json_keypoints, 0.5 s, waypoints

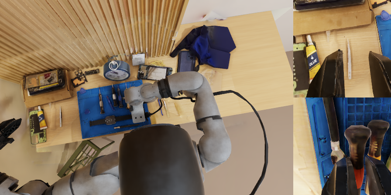R 195 46 43, 0 0 -100, -1 100 0, 12. L 175 447 204, 65 -19 -74, -12 -98 14, 20. Camera 105 17 704, 16 -3 -99, -16 -99 0
{"right": {"points": [194.6, 45.8, 162.7, 194.9, 29.7, 42.7, 194.6, 61.5, 42.7]}, "left": {"points": [97.6, 470.1, 292.3, 172.9, 427.4, 206.9, 177.9, 467.0, 201.0]}}

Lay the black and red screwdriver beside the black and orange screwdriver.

{"right": {"points": [193.8, 48.2, 154.0, 194.1, 37.4, 34.0, 193.8, 57.4, 33.9]}, "left": {"points": [97.6, 470.2, 292.3, 173.0, 427.3, 206.9, 178.1, 466.7, 201.0]}}
